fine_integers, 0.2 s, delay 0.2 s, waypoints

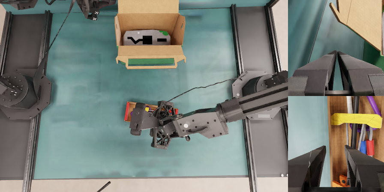R -118 -43 51, 5 26 -96, 99 -17 1, 23. L 309 115 164, 19 -87 -46, -98 -22 1, 0. Camera -137 12 681, 19 -2 -98, 0 -100 2
-11790,-4340,5088,-22627,-19111,-3120,2299,30917,11515,16422,17434,-13947,10597,0

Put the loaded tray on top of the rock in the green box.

-11789,-4540,2488,-22711,-19173,-3064,2202,30971,11557,16486,17415,-14043,10528,0
